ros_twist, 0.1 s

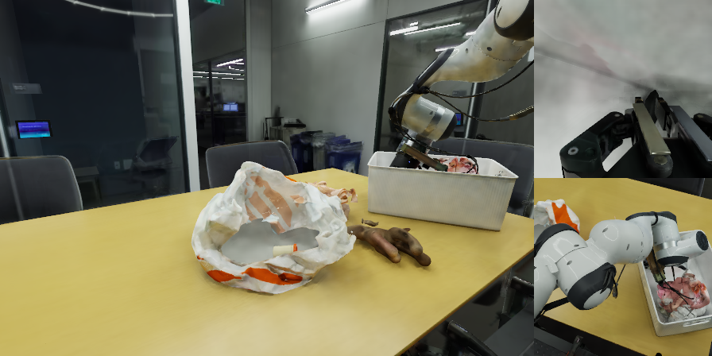R 634 -190 36, 5 55 -84, 55 69 48, 17. Camera 18 554 351, 86 -44 -26, -46 -89 0

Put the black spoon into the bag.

twist: {linear: {x: 0.001, y: 0.003, z: -0.008}, angular: {x: 0.00, y: 0.00, z: 0.00}}
gripper: {position: 0.017}
